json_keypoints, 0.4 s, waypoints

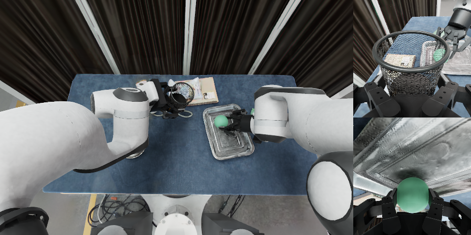R 501 -209 40, 31 62 -72, -90 44 0, 49. L 539 2 187, 37 -73 -58, -93 -34 -15, 82. Camera 187 -10 854, 38 2 -92, 2 -100 -2
{"right": {"points": [464.4, -283.0, 127.0, 532.3, -224.1, 40.3, 470.4, -193.4, 40.2]}, "left": {"points": [495.3, 89.4, 256.1, 492.0, -15.9, 179.1, 586.8, 19.4, 194.9]}}

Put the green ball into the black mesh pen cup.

{"right": {"points": [458.9, -290.6, 182.4, 510.9, -218.1, 100.8, 484.8, -205.2, 100.8]}, "left": {"points": [513.4, 51.5, 264.1, 531.2, -17.4, 162.6, 588.8, -6.9, 184.9]}}
